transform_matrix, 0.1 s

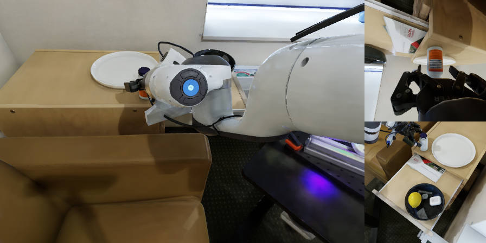R 585 307 102, 82 -26 -51, 31 95 1, 84. Camera 104 627 501, 48 -51 -71, -69 -72 6
matrix: -0.485 0.306 0.819 0.585 0.165 0.952 -0.258 0.307 -0.859 0.010 -0.512 0.102; gripper: 0.084

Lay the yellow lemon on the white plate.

matrix: -0.485 0.307 0.819 0.566 0.164 0.952 -0.260 0.311 -0.859 0.008 -0.512 0.147
